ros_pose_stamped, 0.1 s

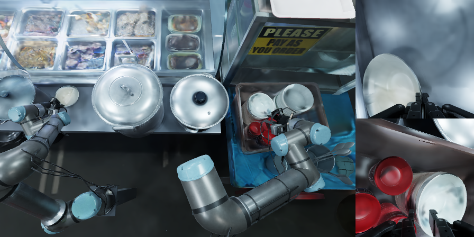R 411 -621 280, 48 11 -87, 85 21 49, 27. L 570 603 70, 47 -14 -87, -83 25 -49, 5. Camera 112 -132 1242, 30 -1 -95, -1 -100 0
right_pose: {position: {x: 0.4109, y: -0.6212, z: 0.2802}, orientation: {x: 0.597, y: 0.761, z: 0.198, w: 0.158}}
right_gripper: {position: 0.0269}
left_pose: {position: {x: 0.5700, y: 0.6032, z: 0.0703}, orientation: {x: -0.576, y: 0.777, z: -0.204, w: 0.152}}
left_gripper: {position: 0.0048}

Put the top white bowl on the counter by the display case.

right_pose: {position: {x: 0.4134, y: -0.6204, z: 0.2741}, orientation: {x: 0.598, y: 0.760, z: 0.198, w: 0.157}}
right_gripper: {position: 0.0265}
left_pose: {position: {x: 0.5699, y: 0.6032, z: 0.0663}, orientation: {x: -0.576, y: 0.777, z: -0.204, w: 0.152}}
left_gripper: {position: 0.0000}
